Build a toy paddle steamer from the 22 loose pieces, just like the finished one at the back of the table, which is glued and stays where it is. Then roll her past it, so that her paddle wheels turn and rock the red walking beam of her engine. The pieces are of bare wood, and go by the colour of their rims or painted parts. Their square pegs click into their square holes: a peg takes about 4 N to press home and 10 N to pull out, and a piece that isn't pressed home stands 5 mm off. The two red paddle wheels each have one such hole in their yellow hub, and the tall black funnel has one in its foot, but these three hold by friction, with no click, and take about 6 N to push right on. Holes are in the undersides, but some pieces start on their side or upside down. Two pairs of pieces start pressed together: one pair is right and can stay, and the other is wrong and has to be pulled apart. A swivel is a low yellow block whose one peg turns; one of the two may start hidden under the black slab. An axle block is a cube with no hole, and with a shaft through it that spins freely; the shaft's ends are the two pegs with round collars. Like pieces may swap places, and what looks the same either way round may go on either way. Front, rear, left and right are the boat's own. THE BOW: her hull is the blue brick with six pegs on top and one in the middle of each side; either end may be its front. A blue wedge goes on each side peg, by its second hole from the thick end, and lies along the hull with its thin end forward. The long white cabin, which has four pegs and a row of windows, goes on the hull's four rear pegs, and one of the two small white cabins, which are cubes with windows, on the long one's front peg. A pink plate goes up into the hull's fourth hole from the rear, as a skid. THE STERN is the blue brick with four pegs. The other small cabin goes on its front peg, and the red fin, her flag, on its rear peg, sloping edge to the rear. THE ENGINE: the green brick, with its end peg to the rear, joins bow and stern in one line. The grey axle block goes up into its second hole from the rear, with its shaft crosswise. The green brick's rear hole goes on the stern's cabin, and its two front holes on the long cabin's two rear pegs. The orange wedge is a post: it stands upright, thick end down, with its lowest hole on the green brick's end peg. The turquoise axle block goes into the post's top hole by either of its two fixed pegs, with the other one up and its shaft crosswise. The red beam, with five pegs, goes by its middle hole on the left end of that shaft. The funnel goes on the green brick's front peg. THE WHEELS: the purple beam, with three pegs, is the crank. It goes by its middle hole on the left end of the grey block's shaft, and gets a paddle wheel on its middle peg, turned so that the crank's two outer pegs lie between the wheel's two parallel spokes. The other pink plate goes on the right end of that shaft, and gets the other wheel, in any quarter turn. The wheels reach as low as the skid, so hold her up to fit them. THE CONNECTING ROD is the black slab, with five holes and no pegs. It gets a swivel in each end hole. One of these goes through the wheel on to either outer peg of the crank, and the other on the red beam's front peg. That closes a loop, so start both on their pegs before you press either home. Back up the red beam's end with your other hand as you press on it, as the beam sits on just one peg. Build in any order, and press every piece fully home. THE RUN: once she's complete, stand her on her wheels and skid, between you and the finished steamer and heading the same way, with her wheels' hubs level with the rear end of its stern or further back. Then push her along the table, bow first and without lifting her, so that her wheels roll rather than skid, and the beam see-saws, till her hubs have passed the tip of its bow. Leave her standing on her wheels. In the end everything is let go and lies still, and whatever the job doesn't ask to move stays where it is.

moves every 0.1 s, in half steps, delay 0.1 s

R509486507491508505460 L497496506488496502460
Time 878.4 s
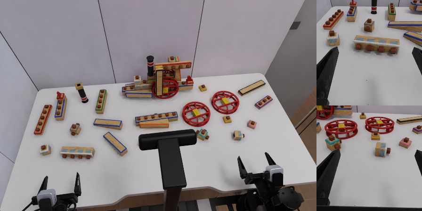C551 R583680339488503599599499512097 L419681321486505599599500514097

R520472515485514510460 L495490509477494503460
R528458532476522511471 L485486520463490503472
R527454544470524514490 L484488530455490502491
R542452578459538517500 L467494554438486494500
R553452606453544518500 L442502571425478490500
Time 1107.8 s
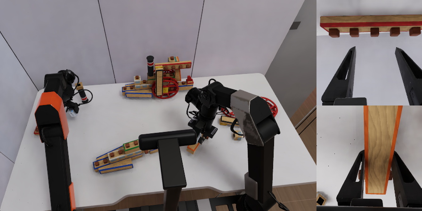C551 R540699363489598483418500557032 L375695395430571499501499400051

R502506500
R502506500
R502506500
R502506500
R504506501
R504506501
R502506500
R504506501
R504506501
R502506500
R502506500496500501490
R502504500493500505490
R502506500494502503490
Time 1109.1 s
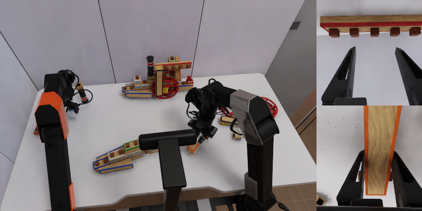C551 R540699362487597481418500557032 L375695395430571499501499400051

R502506500
R502506500
R502506500
R502506500
R502506500
R502506500
R502506500
R502506500
R502506500
R502506500
R502506500
R502506500
R502506500496500499490
R502506500492500501490
R502506500492500499490
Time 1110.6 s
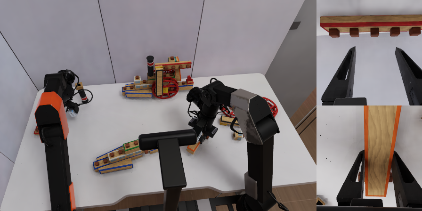C551 R540699362485597479418500557032 L375695395430571499501499400051

R502506500
R502506500
R502506500
R502506500
R502506500
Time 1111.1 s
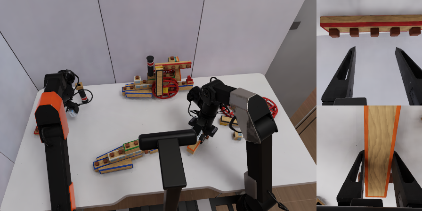C551 R540699362484596476418501558032 L375695395430571499501499400051

R502506500
R504506501
R504506501
R504506501
R504506501
R504506501
R504506501
R502480502500500498490
R499454506502500500490
R509458541519496492490
R518474579539492483490
R518498577537494483490
R514514564530496486490
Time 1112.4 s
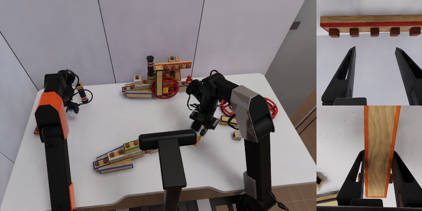C551 R543695372495599490416501555032 L375695395430571499501499400051

R507524535517498492490
R503528508
R500514498
hold
R498490502
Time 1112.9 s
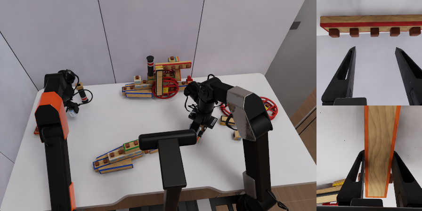C551 R545702378501600499416501554031 L375695395430571499501499400051

R498490502
R498490502
R498490500
R500492500
R500496500
hold
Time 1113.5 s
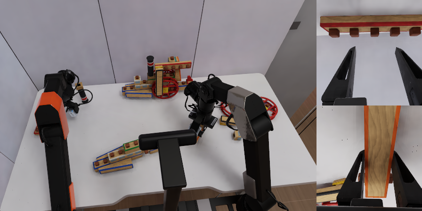C551 R545701378500600500416500554031 L375695395430571499501499400051

hold
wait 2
R498508500
R496518499500500502490
R498516500
R500508498
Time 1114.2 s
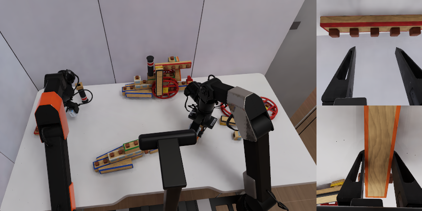C551 R544702378500600501416499554032 L375695395430571499501499400051

hold
hold
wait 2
R500502498500500500521 L500500500500500500477
R500500498500500500521 L500500500500500500477
R500500500500500500518 L500500500500500500487
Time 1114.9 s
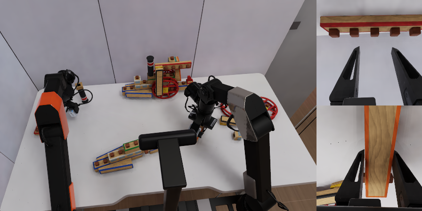C551 R544703378499600501416499554041 L375695395430571499501499400035

hold
hold
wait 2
R500474502
R501446504
R499434504504520501500
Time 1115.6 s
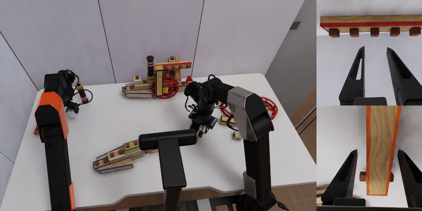C551 R544700378500600500416500554052 L375695395430571499501499400028

R498436502508538501500
R496454499510558501500
R494466499514572502500
R494474497514576504500
R494472497513576506500
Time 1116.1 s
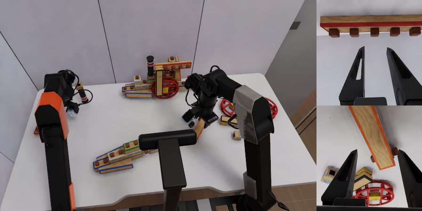C551 R544689378501600507452494587052 L375695395430571499501499400028

R494472497515578508500
R494474497515578510500
R495476495513576512500
R497480496512576514500
R497486496512576514500
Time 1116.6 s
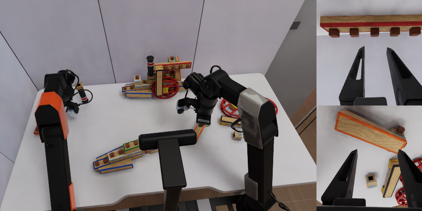C551 R542683377502599517524483596052 L375695395430571499501499400028

R497490496510578513500
R497494494508578513500
R497500494509576511500
R497508492509576511500
R495512491509576511500
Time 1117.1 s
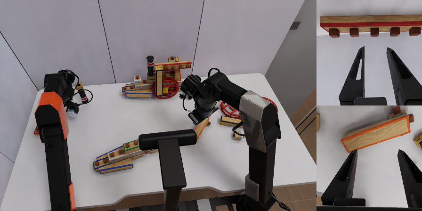C551 R542682376505597523584483552052 L375695395430571499501499400028

R497514492509576511500
R497516492509576511500
R499518492511578511500
R497518492513576510500
R497516492511566509500
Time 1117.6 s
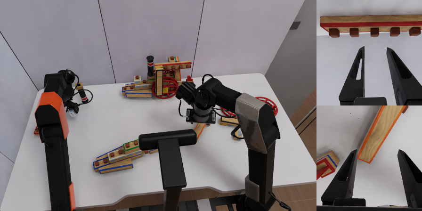C551 R541686375512596525598493479052 L375695395430571499501499400028

R497516494511558509500
R504528503507538505500
R507540507504516503500
R507528505500506500500
R506510501
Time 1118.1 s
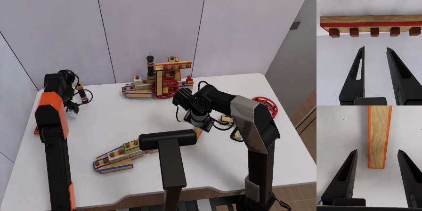C551 R541691374515595527584501446052 L375695395430571499501499400028

hold
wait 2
R501514506 L492508501
R503530508 L482516502504500501500
R507534509500500498500 L480518499
R507530507 L479512493
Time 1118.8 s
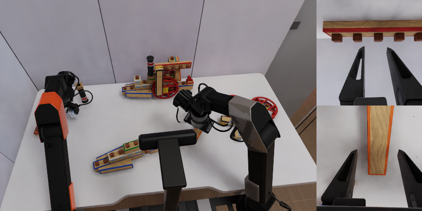C551 R542695376515595527584502445052 L373698396429571500500500400028

R507530509 L478508497
R507532509 L476514497
R507530507 L478514497
R505526505 L480514497
R504516503 L488506498
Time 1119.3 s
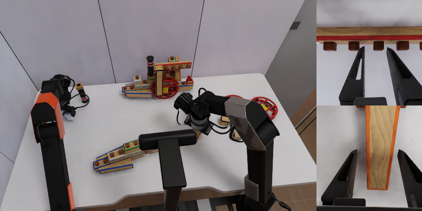C551 R543701378516595527584502445052 L368702396429570500500501400028

R502508500 L494502497
R502504500
hold
hold
hold
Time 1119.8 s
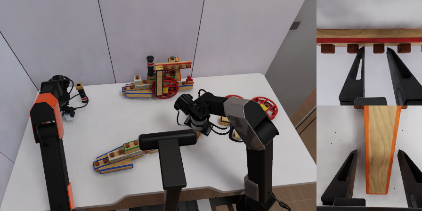C551 R543703378516595527584501445052 L367702396429571500500501400028

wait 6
R500500500500500500460 L498500500500502498473
R500500500500500500460 L500500500500502498473
R500500500500500500462 L500498498502500500487
R500500500500500500470 L500500500500500500488
R500500500500500500470 L500500500500500500488
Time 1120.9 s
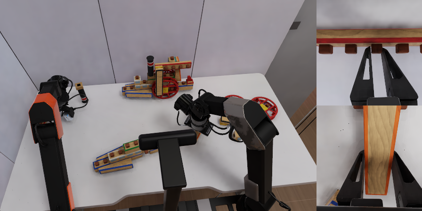C551 R543703378516595527584501445032 L367702395430571501499501400013

R500500500500500500470 L500502500500500500488
R500480500 L502486500
R500462500 L506470503498498502490
R497454504 L503462504
R497458504 L501468506
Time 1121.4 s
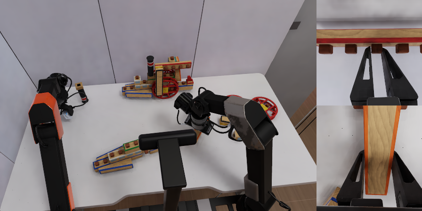C551 R544700378517595526584499445032 L367698395430571500500501400013

R498472502 L502488502
R498486500
R500492500 L502506502
R500494500 L502506500
R500494500 L500506500
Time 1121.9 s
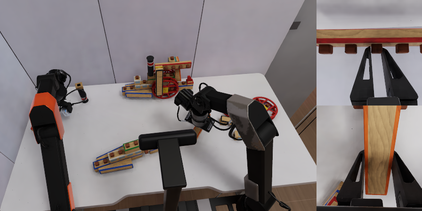C551 R543696378517595526584500445032 L367695395429571500500501400013

R500494500
R498496500
hold
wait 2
R477480505504498517490 L528488504501508496490
R456460510504494531490 L556478507503516490490
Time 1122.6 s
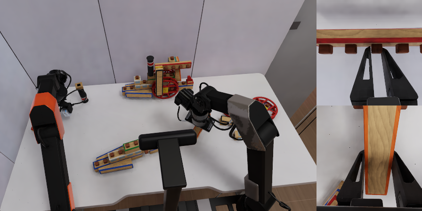C551 R543696378515595526584502446032 L368695395429571500500500400013

R426428512505486551490 L598458509506528485490
R406412512506482563490 L622438508511534481490
R385428503495474568490 L640428496513540479490
R374456492481464568490 L643426484513542479490
R379480486472460563490 L643430470511544477490
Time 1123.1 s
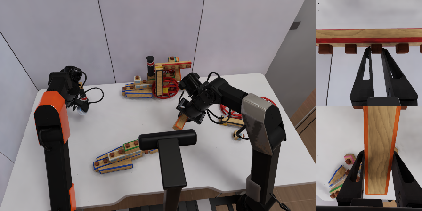C551 R520679377463591520581542460032 L393689397444581518476505403013

R385496485468458558490 L644432466511546475490
R401494487468460556490 L646438467509548475490
R413490487470460557490 L647442471509550475490
R438490494476468547490 L650448479508554473490
R456494498481476538490 L649452485508556473490
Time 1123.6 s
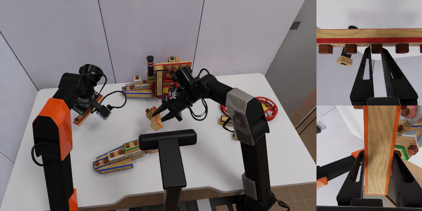C551 R494672371421557477561574472032 L429678390475589539443519420013

R474498501489484525490 L648458493507554475490
R486500502494490515490 L650462495505554474490
R492500503497496508490 L634468491505550478490
R497504506 L618476489502546482490
R497504504 L588484487502534486490
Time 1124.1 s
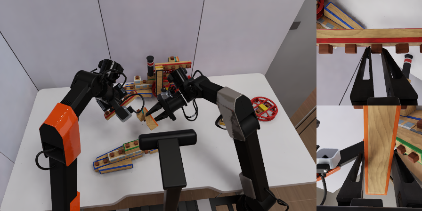C551 R489670370416541464552581471032 L464668388514588546420538453013

L566488490501524490490
L533496492501514496490
L514500498500506498490
L504502501
L502500500
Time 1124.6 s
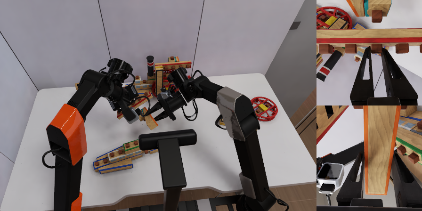C551 R489670370416541464551581472032 L475665386526586544417543465013

hold
L504508497502504500490
L509516493504506499490
L507510491
L501492490
L501488494
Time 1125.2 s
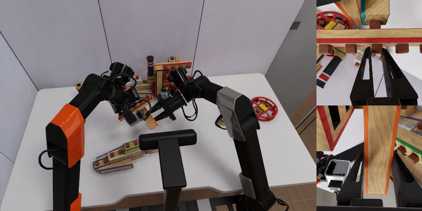C551 R489670370416540464551581472032 L476669386527586544416543467013

L501492496
L502494498
L502494498
L500496498
hold
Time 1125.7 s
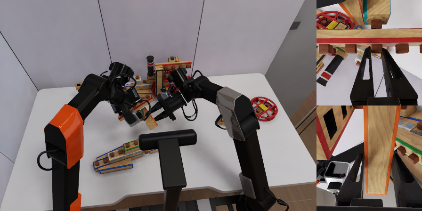C551 R489670370416540464551581472032 L476668385527585544416544468013

hold
hold
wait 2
L502506500
L504510501
L504510499
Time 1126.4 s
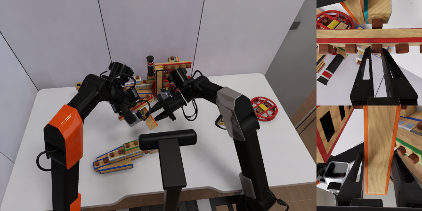C551 R489670370416540464551581472032 L476668385528585545416544468013

L504506499
L502506498
L503506496
L503504496
L502504498
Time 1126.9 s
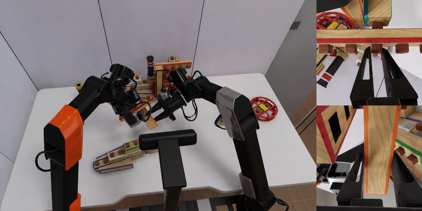C551 R489671371416541464551581471032 L477669385528585545416544469013

L502504498
L502504498
L502504498
L502504498
hold
L498504500
L496506501496500499490
L496504501
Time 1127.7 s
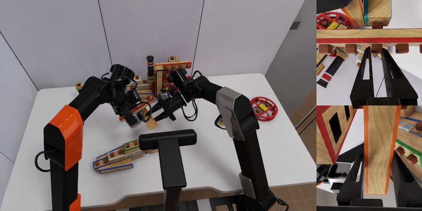C551 R489671370416541464552581471032 L477669385528585545416544469013

L496504501
L498504502
L498504502
L497502504
L497502504
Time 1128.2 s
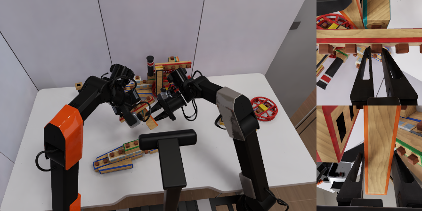C551 R489671371416540464551581471032 L477670385528585544416544468013

hold
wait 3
L502502498502502500490
R500502500 L506504499504502501490
R498494502502500502490 L509510495
R494486503505498507490 L509516489500500500490
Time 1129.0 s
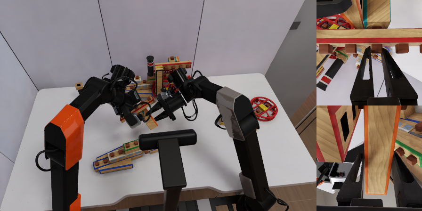C551 R489671371416541465552581471032 L477671385529585545416545469013

R494486501505498507490 L508514489
R494484499505498507490 L505510491
R494484499505498507490 L505508491
R494484499507498507490 L505508491
R494484499507498507490 L505508491
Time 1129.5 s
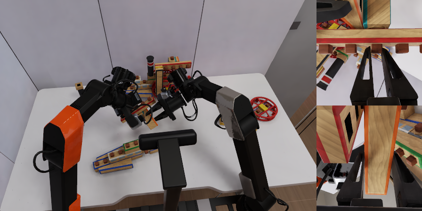C551 R489672371416541465552580470032 L478672385528584546416545469013

R494484499505498507490 L505506493
R496486499505498505490 L503504494
R496488499505498505490 L503506494
R496488501503498504490 L503506496
R496490501 L504506497
R498492502 L504506497
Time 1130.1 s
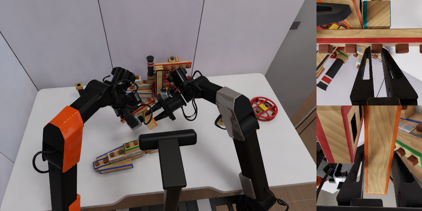C551 R489671371416541465551581471032 L478671385528584546416545469013

R498492502 L504508497
R498494502 L504508497
R498496502 L504510497
L505512495
L504512497
R502504498498500498490 L500506498
R507512495495500495490 L498500502498500502490
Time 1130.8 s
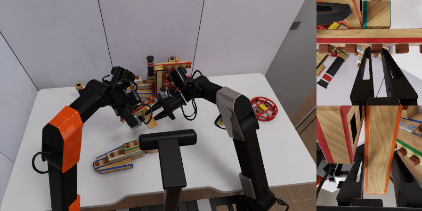C551 R489670371415540464550582472031 L477670385528584547416545469013

R507514495495502493490 L498504502
R507516495495502493490 L499508504
R506516497495502493490 L499508504
R506516497493502493490 L499506504
R506516497493502493490 L499506504
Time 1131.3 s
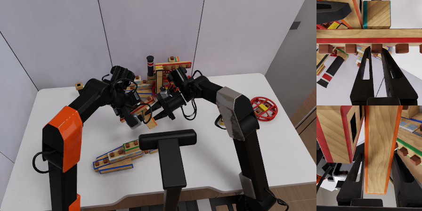C551 R489670371415539464549583473031 L477670385528584546416545469013

R506516497493502493490 L499506504
R506514497495502493490 L499504504
R504510497495502493490 L499502504
R504508497497502496490 L497498504
R502506498 L496496503
